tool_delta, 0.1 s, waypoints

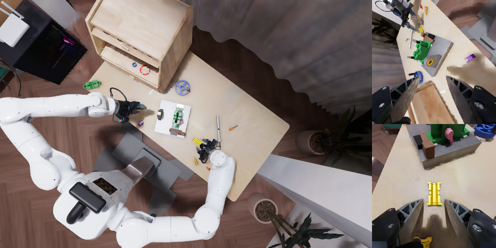R 90 1258 -64, -44 84 31, 59 1 81, 50. L -254 1116 137, 63 78 0, -75 60 -28, 57. Camera 1280, 0 100 5, 100 0 0

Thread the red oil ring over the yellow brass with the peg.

R500501500499501501496 L500500500500499500501
